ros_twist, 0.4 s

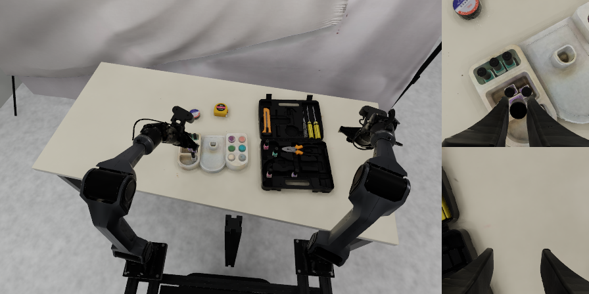R 379 -477 136, 33 -18 -93, -46 -89 1, 40. L 398 159 142, 45 -24 -86, -53 -85 -4, 14. Camera -132 15 962, 51 1 -86, 0 -100 -2

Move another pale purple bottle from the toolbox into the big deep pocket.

right_twist: {linear: {x: 0.000, y: 0.000, z: 0.000}, angular: {x: 0.00, y: 0.00, z: 0.00}}
right_gripper: {position: 0.040}
left_twist: {linear: {x: 0.001, y: 0.025, z: -0.023}, angular: {x: -0.02, y: -0.01, z: 0.00}}
left_gripper: {position: 0.000}
